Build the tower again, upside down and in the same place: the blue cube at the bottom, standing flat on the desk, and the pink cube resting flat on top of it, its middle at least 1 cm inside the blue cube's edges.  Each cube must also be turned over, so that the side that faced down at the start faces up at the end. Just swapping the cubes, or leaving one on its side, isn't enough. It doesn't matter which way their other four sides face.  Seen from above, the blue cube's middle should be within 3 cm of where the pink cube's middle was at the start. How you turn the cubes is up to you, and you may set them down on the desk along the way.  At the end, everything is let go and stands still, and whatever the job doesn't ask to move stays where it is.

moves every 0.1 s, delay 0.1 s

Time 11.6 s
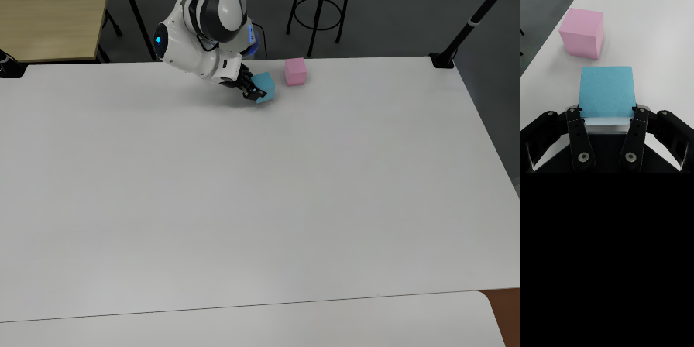C564 R508677406566570526537500407054e476555482

R498519494
R498520494
R498520494
R498519494
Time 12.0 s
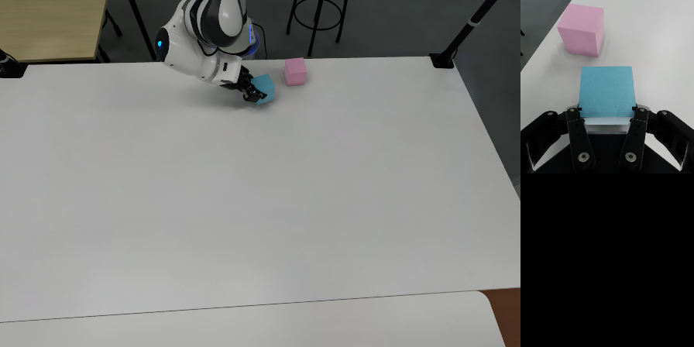C564 R508679407566570527537500407054e477555480

R497519494
R497519494
R497519494
R497519494
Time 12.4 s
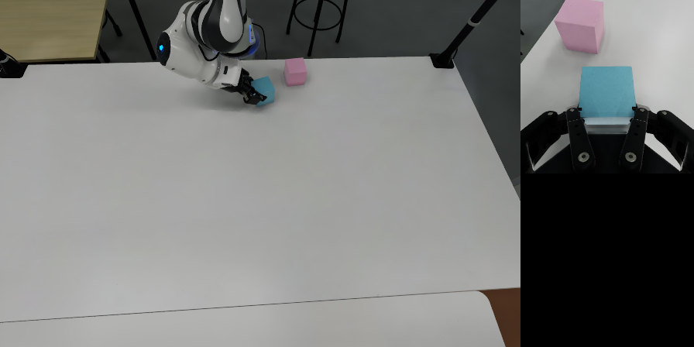C564 R508682407566570527537500407054e478556478

R498520494
R497520494
R500500500500500500490
R500500500
